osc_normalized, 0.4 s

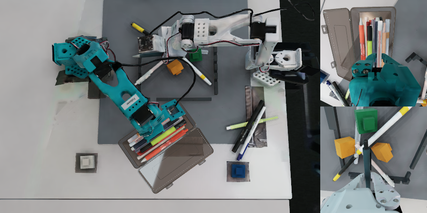R -6 23 70, 0 33 -94, -99 -13 -5, 9. L -198 38 72, -9 -4 -100, 78 62 -9, 9. Camera -255 -14 863, 15 5 -99, 6 -100 -4

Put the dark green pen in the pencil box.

[-0.003, 0.000, 0.000, 0.000, 0.000, 0.000, 1.00, -0.010, -0.005, -0.149, 0.004, -0.006, -0.008, 0.62]
